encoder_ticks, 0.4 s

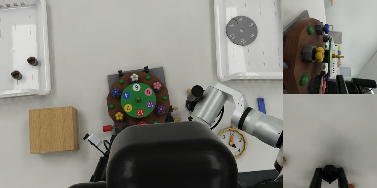R joints -41 -44 58 -86 -42 64 23, 267 -198 13, 0 0 -100, -85 -52 0, 25. L joints 5 17 -43 -77 31 -41 28, 226 50 109, 90 -41 -14, 12 -6 99, 21. Camera 134 10 1181, 18 -1 -98, -7 -100 0
1583,1551,2711,1066,1572,2780,2305,25,2105,2237,1559,1168,2397,1586,2370,21

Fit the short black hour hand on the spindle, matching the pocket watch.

1580,1534,2706,1032,1565,2800,2315,0,2099,2298,1550,1107,2401,1654,2342,22
